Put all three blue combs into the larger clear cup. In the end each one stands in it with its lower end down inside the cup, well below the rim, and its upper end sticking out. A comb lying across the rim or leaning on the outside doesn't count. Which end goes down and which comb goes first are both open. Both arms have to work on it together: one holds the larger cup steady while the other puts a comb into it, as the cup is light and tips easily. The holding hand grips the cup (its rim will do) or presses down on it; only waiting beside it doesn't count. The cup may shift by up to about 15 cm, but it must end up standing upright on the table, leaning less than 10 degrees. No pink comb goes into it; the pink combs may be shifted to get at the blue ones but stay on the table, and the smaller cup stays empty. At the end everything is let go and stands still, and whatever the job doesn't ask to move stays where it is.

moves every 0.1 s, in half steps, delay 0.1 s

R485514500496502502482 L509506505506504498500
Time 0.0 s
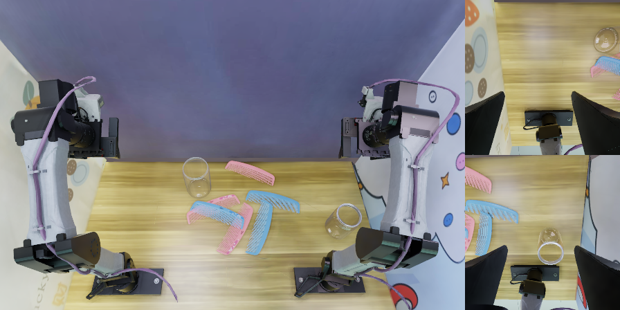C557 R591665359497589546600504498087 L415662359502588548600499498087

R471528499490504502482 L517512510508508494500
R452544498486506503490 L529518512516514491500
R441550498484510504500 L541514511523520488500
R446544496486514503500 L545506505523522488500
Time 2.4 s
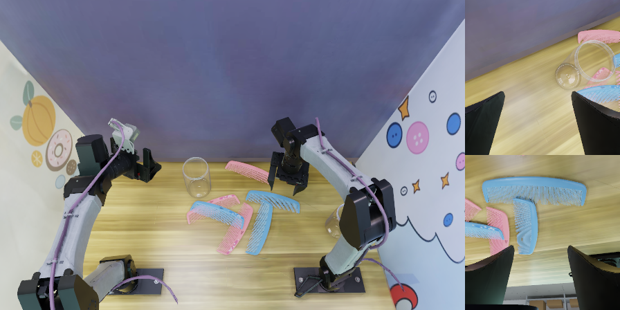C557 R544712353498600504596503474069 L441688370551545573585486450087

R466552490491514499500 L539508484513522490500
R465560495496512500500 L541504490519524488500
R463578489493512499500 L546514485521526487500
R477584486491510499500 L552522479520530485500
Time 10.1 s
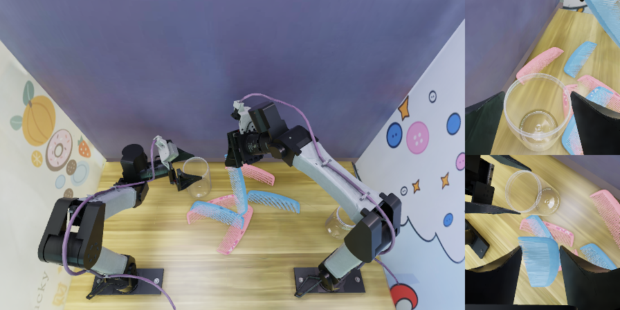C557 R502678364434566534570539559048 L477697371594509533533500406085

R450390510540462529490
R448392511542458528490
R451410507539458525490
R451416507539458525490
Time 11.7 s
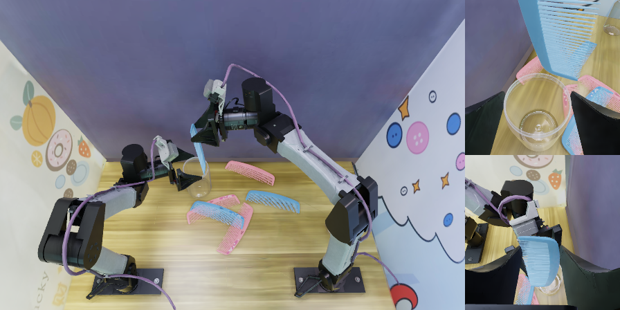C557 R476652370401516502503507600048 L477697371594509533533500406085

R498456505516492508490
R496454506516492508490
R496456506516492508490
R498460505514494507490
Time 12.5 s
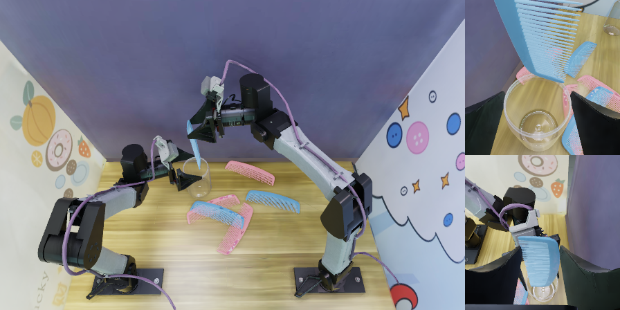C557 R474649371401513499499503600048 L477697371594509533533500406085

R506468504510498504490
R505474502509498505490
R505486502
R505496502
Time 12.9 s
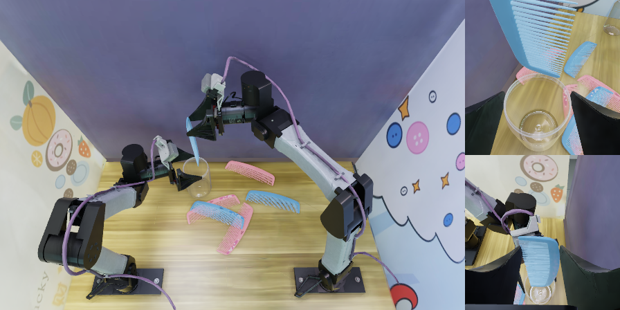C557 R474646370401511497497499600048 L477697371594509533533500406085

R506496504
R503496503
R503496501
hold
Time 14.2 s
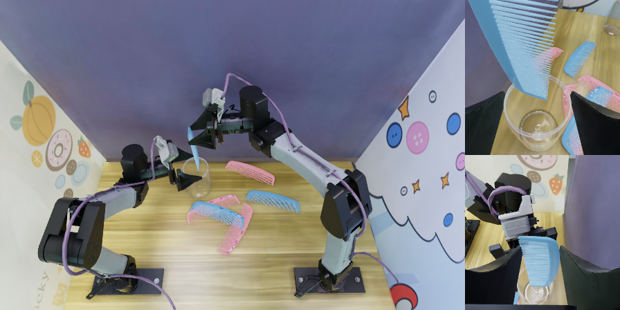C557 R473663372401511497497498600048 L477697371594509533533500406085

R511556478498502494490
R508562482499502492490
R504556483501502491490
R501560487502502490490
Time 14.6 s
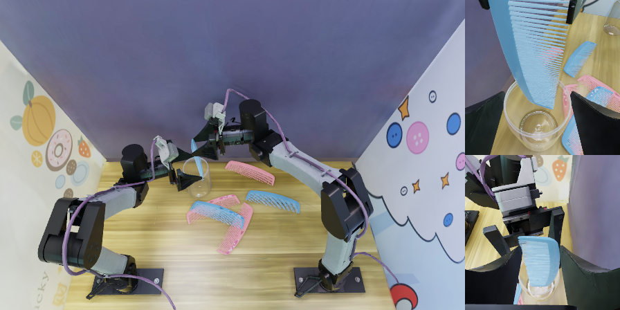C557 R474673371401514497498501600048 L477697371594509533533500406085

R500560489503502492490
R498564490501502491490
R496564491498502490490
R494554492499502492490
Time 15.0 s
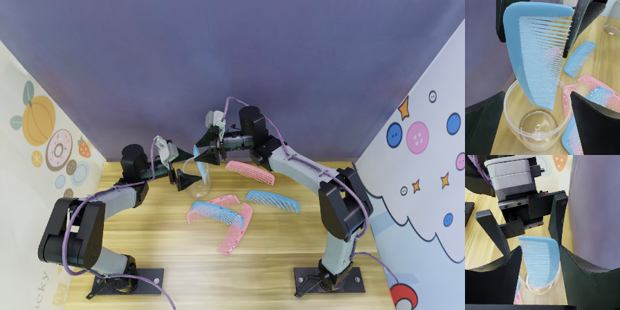C557 R475679370401516498498499600048 L477697371594509533533500406085

R492556492499502492490
R492560492496502491490
R492562492494502490490
R492562492494502490490
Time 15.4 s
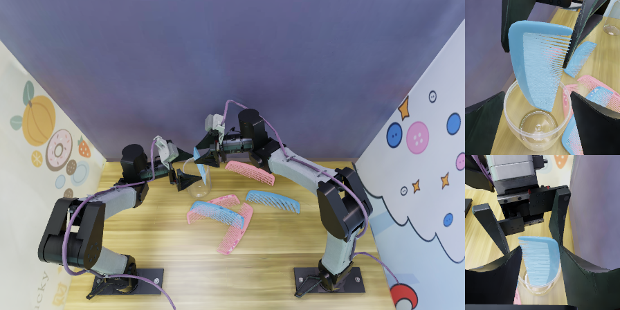C557 R475682370401517498498497600048 L477697371594509533533500406085

R492558492494502492490
R494558492494502492490
R494558492494502492490
R494552492494502492490
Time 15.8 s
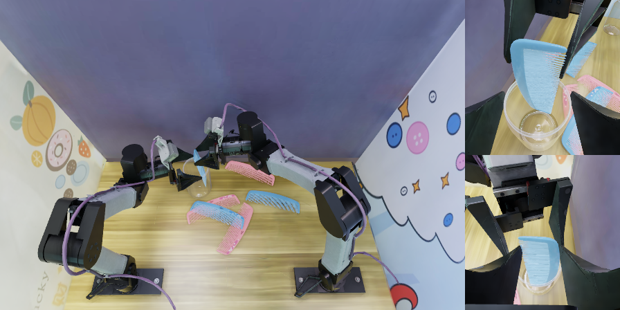C557 R475684370402517498498497600048 L477697371594509533533500406085

R494546492494502492490
R496542491494502492490
R496540491494502492490
R496540491494502492490
R496540491494502492490
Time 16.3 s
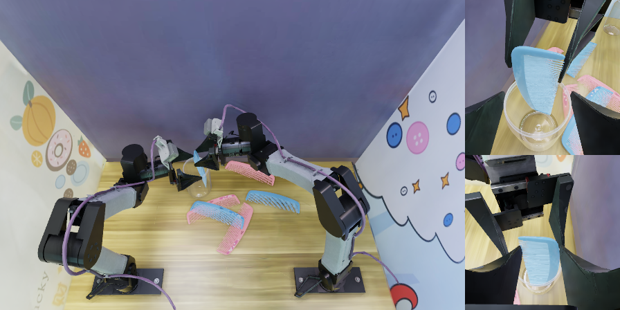C557 R474686370402518499498497600048 L477697371594509533533500406085

R497536493495500493490
R498524494496500495490
R498510494
R498500494
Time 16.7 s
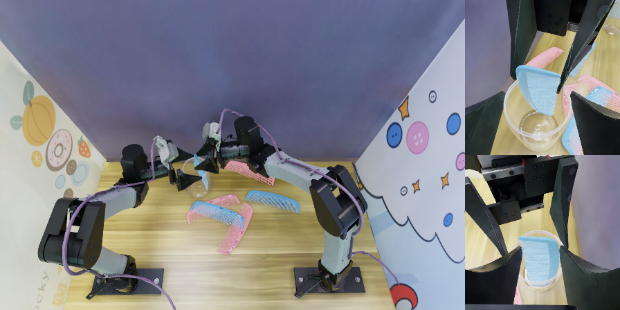C557 R474691370402522500500499600048 L477697371594509533533500406085

R498496496
hold
hold
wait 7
R500498500501500502514
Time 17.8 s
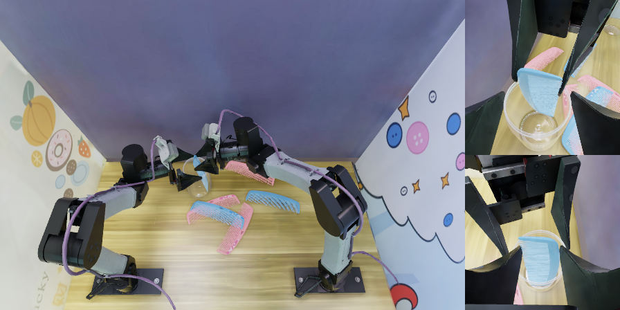C557 R474691370402522500499499600048 L477697370594509533533500406085

R500498500501500502511
R502498499501500502508
hold
hold
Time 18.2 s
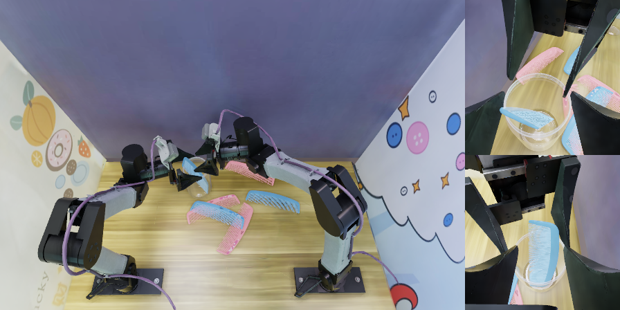C557 R474691369402521499499499600059 L477697370594509533533500406085

hold
R519492499499502498500
R538488497498502494500
R560488495501506487500
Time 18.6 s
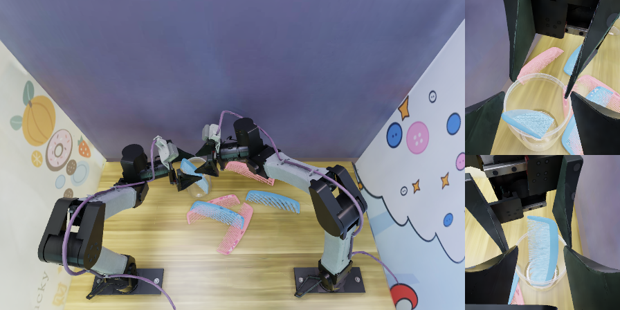C557 R475693368403524498499503600059 L477697370594509533533500406085

R578478496508510482500
R582486494511514474510
R579494502515518468510
R577506507515520463506
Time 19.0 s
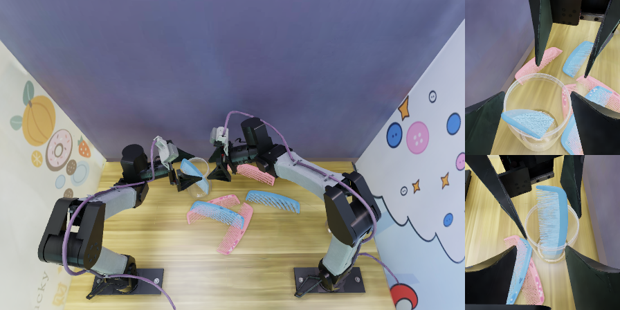C557 R487695364408539500504508600068 L477697370594509532532500405085

R575514514516520461500
R574516517516520459500
R571514520515520457500
R570506523515518457500
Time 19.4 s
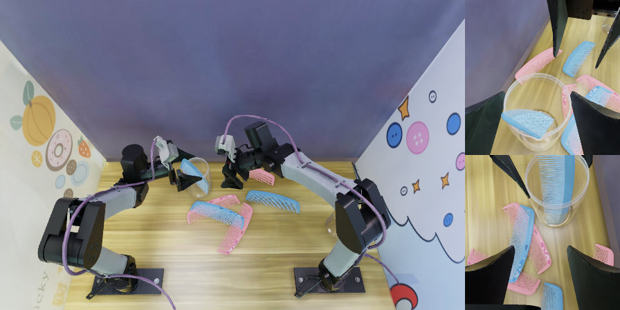C557 R499703360421561505513510599068 L477697370594509532532500405085

R565500525516516459500
R562496529516512459500
R561502527513510458500
R559512528510506457500
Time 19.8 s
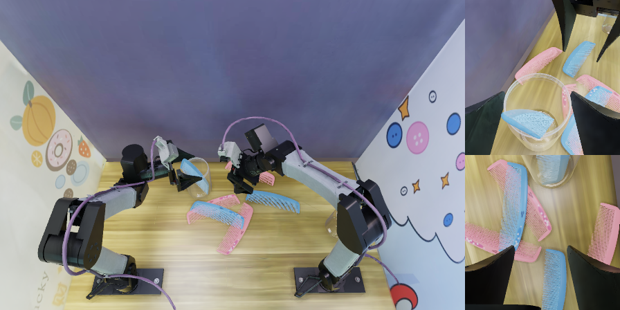C557 R510708359439579507522508597068 L477697370594509532532500405085

R558526526505504455500
R556546525501502454500
R553556524500502452500
R543560526500502459500
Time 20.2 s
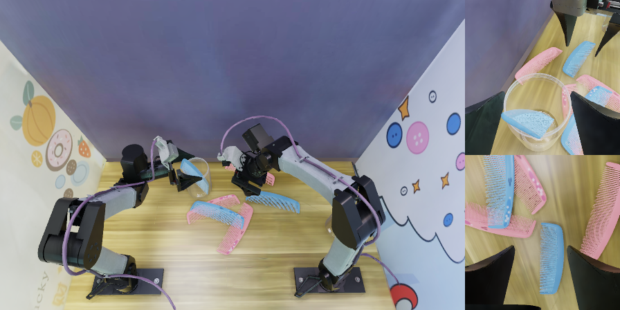C557 R519716358460592504525507597068 L477697370594509532532500405085

R531554524503500466500
R522546521502500473500
R517536515502498480500
R510532513503498486500
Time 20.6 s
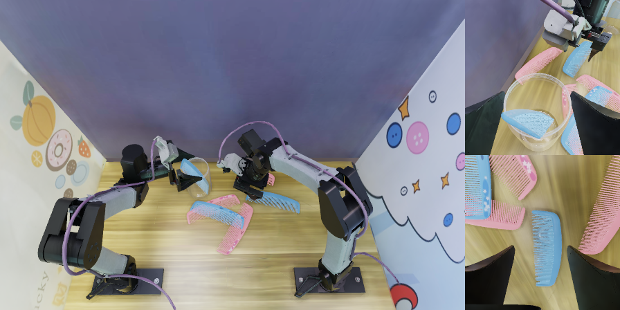C557 R524725360474596502527506596068 L477697370594509532532500405085

R505528513505498491500
R504528509503496492500
R507530501501496491500
R506532500499496492500
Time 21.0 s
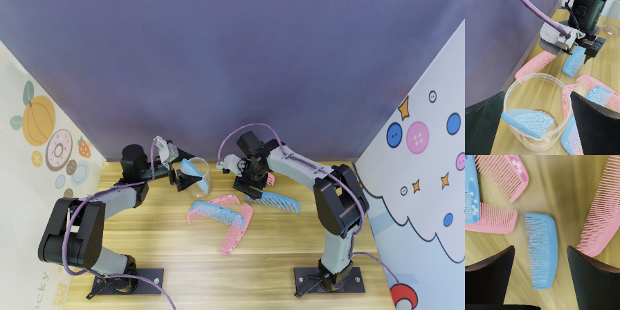C557 R524727361475597504528503596068 L477697370594509532532500405085

R506530498500496494500
R506530500500496494500
R506528498500498494500
R506522500500498494500
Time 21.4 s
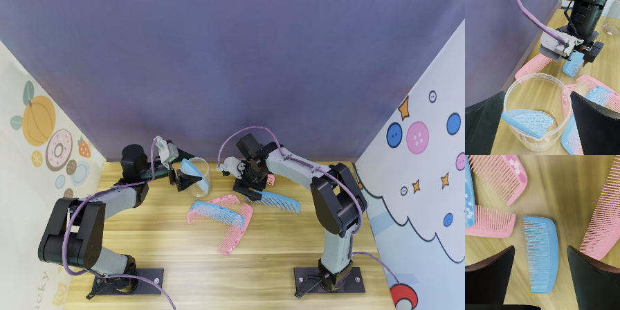C557 R524730361475597504527503596068 L477697370594509532532500405085

R506516498500498494500
R504512500500496494500
R504512500500496494500
R504512500500498494500
R504510500
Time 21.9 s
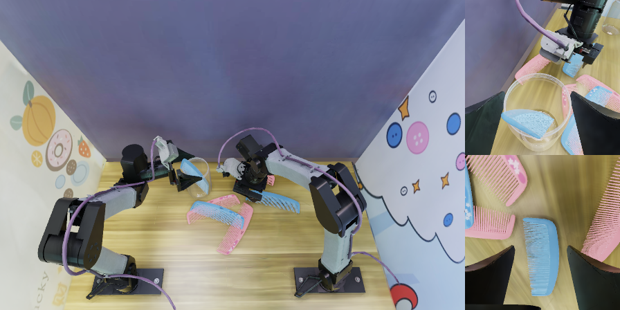C557 R524731361476597504527503596068 L477697370594509532532500405085

R503508501
R503504501
hold
hold
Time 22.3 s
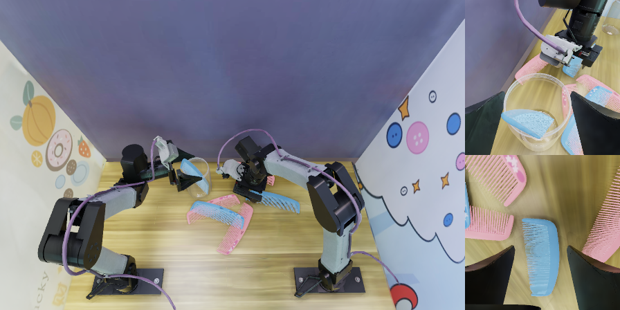C557 R525733361478598504527503596068 L477697370594509532532500405085

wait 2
R500506500
R500516500
R502524499
R504530494
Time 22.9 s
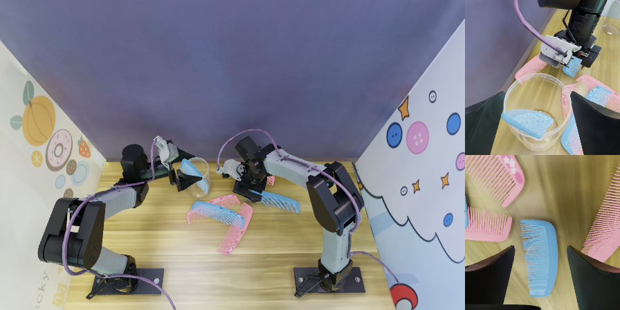C557 R524734362478597504527502596068 L477697370594509532532500405085

R506528493
R504524494
R503518497
R503514497
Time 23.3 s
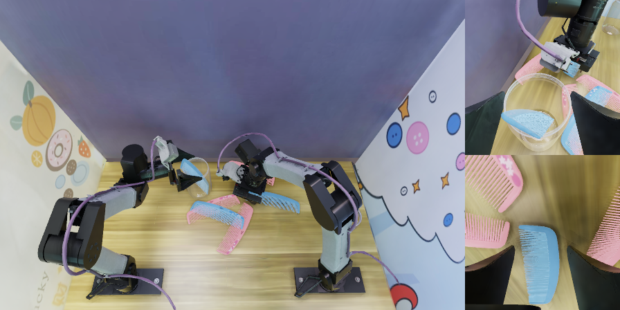C557 R524737361478597504527502596068 L477697370594509532532500405085

R503510497
R503508497
R503506497499500503467
R503506497499500503467
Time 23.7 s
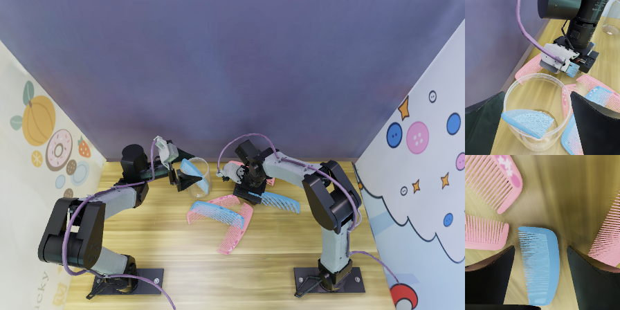C557 R524738361478597504526502596061 L477697370594509532532500405085

R504506494498500501482
R503504492496500502488
R503506492496500502488
R503504492496500502488
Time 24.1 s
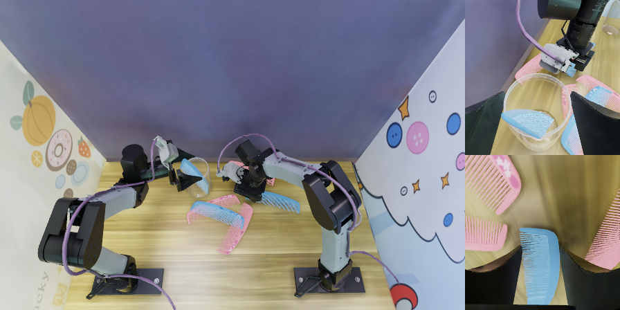C557 R524738362478597505526501597049 L477697370594509532532500405085

R501488493
R500470494497500503490
R488436496502502514490
R471402503507502527490
R451368514515504541490
R436344522520506554490
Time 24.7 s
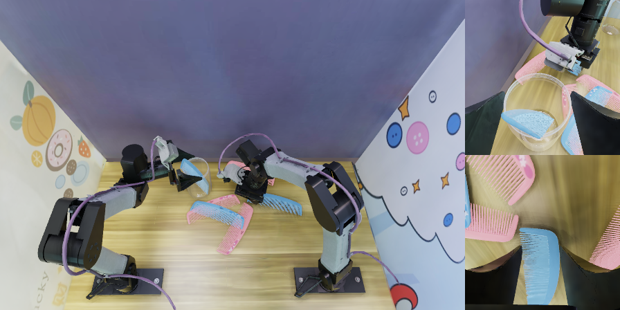C557 R524732358474597502525505597049 L477697370594509532532500405085

R430338525520508559490
R429342521518506560490
R430346520516506560490
R436346518516506560490
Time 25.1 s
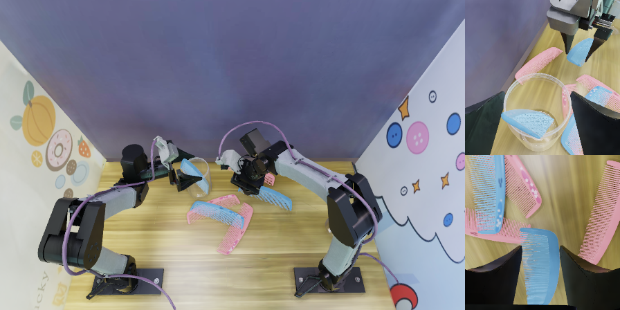C557 R514714360451587510525503597049 L477697370594509532532500405085

R440344516516504560490
R441342515516504560490
R443340513514502561490
R446342509512500560490
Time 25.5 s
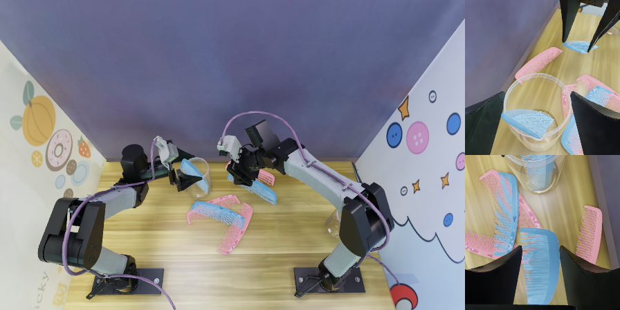C557 R504698363430570516525502597049 L477697370594509532532500405085

R447342509512498560490
R451340507511496558490
R454342504511494558490
R456342503511494558490
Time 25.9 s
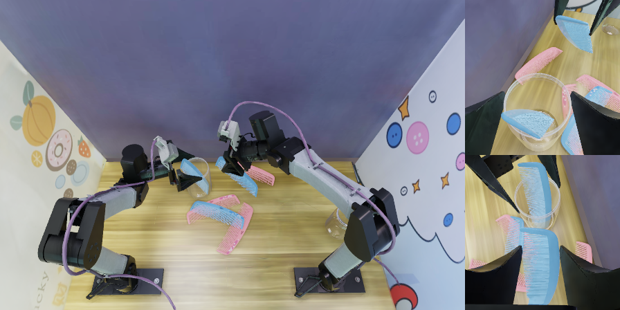C557 R495682366414547519523502597049 L477697370594509532532500405085

R461346499508492557490
R464354496505490554490
R467366494504486550490
R468380496503484549490
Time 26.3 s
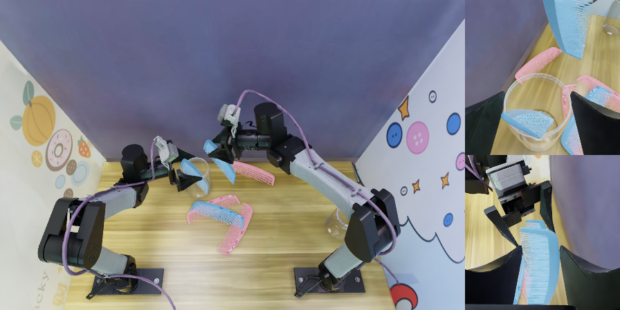C557 R486664369403519517518500598049 L477697370594509532532500405085

R470402500500480543490
R470428506497478536490
R473450509494478528490
R476452510498478527490
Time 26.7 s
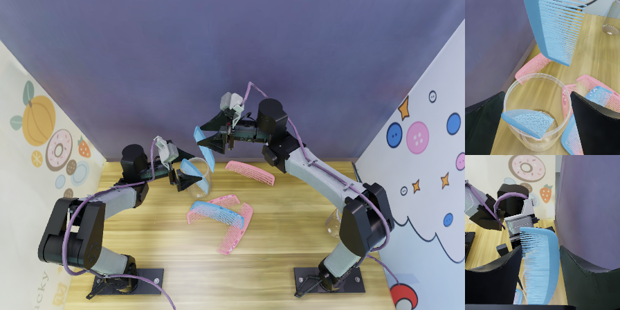C557 R479654370400497507507497600049 L477697370594509532532500405085

R479446507498482522490
R480444504498484516490
R490450502498490510490
R498454501500496506490
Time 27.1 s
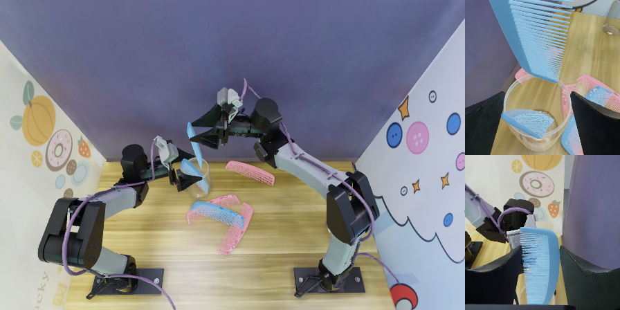C557 R475651371401489499499498600049 L477697370594509532532500405085

R504460500502498506490
R505462502502500506490
R503464503
R503464503502500506490
